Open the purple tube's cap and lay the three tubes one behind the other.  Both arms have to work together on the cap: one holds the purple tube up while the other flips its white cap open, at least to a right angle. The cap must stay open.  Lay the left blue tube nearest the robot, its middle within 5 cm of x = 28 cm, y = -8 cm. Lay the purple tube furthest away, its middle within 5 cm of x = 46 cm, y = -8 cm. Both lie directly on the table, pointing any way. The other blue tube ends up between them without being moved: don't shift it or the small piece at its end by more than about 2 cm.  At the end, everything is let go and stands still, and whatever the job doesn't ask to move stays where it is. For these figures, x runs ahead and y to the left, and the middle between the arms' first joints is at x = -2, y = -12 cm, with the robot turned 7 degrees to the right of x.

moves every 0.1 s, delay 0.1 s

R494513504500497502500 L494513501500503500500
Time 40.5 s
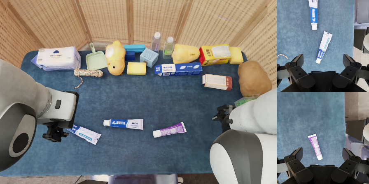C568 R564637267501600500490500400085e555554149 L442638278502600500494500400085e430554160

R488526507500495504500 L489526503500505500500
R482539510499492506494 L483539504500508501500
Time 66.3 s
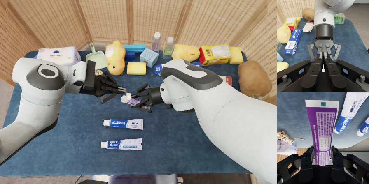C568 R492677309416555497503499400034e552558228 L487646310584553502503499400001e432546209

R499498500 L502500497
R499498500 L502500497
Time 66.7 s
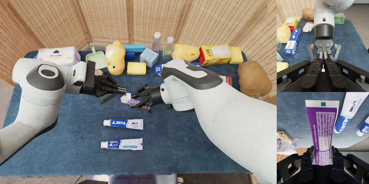C568 R492677308416554497503499400034e552557228 L487647310584554502503499400001e432546209

L502500498
L501499498
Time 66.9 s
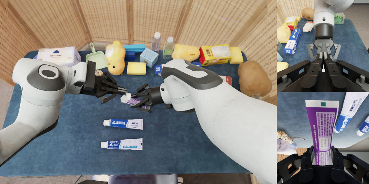C568 R492676308416554497503499400034e552557228 L487647309584554502503499400001e432546208

hold
hold
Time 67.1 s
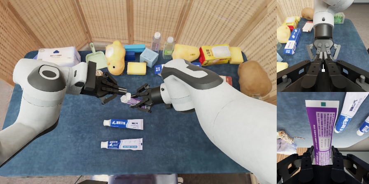C568 R492676308416554497503499400034e552557228 L487647309584554502503499400001e432546208

hold
hold
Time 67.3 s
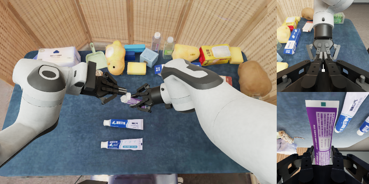C568 R492676309416554497503499400034e552557228 L487646309584554503503500400001e432546208

hold
R497505500501500495490 L485499500499500500514
R494510501501500490490 L470498500499500500513
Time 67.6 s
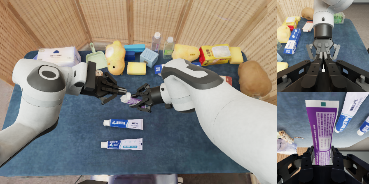C568 R492676309416554497503499400034e552557228 L487647309584554503503499400003e432546208

R494511501501500489490 L470497500500500499511
R491514500500500486490 L464495498500501498522
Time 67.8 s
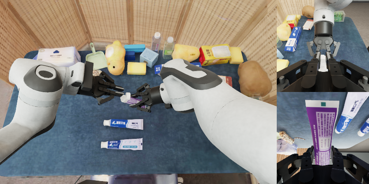C568 R491677309418557498502500400034e551557228 L481647310583556503504499400015e431546207

R491516501500500483490 L461493496500501497520
R491518502500500481490 L456493496500502497520
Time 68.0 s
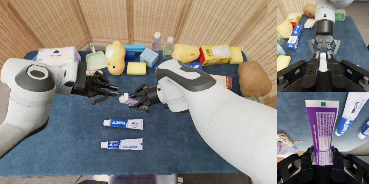C568 R490679309421561498502500400034e549557227 L476647309583556504505499400021e429546207

R490518502500500480490 L452492497500502497534
R490518503501500480490 L451492498501503497526
